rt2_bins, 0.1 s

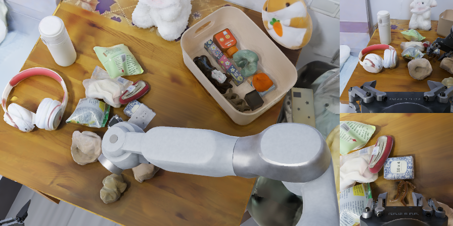R 522 122 23, 42 10 -90, -50 -81 -33, 50. L 302 347 188, 79 -20 -58, -24 -97 0, 102. Camera 148 -17 1156, 35 2 -94, 5 -100 0

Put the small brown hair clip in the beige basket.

0 128 128 128 129 128 129 234 128 128 128 128 128 128 0
